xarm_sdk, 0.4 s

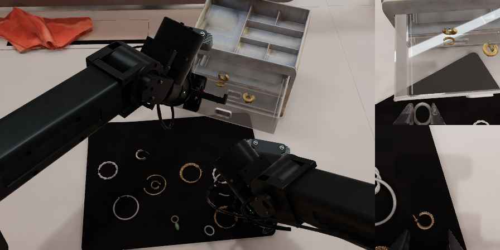R 293 -145 35, 40 -10 -91, -23 -97 1, 29. L 451 -16 169, 59 -24 -77, -37 -93 1, 16. Camera 0 -13 713, 56 -1 -83, -2 -100 -1
right.set_servo_cartesian([292.7, -144.8, 34.6, 179.5, -24.6, -13.0])
right.set_gripper_position(282)
left.set_servo_cartesian([451.2, -15.7, 169.1, 179.6, -39.8, -21.6])
left.set_gripper_position(159)

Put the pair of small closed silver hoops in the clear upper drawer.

right.set_servo_cartesian([292.4, -144.7, 34.3, 179.5, -24.6, -13.0])
right.set_gripper_position(283)
left.set_servo_cartesian([463.6, -25.7, 166.1, 179.7, -40.7, -21.0])
left.set_gripper_position(114)
